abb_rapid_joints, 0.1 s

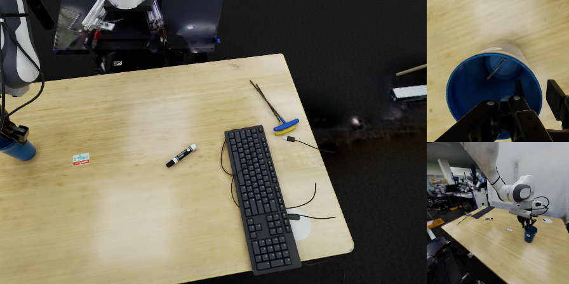R joints -13 42 -8 -100 0 144 -7, 617 -250 108, -2 -10 -99, 22 97 -10, 29. Camera 995 311 820, -45 1 -89, 2 100 1
MoveAbsJ [-12.9,42.1,-8.2,-100.2,-0.1,144.1,-7.2], vmax, fine, tool0;
g_MoveTo 28.6;

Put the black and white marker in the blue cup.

MoveAbsJ [-12.1,41.1,-8.8,-100.8,-0.6,143.2,-6.6], vmax, fine, tool0;
g_MoveTo 28.3;
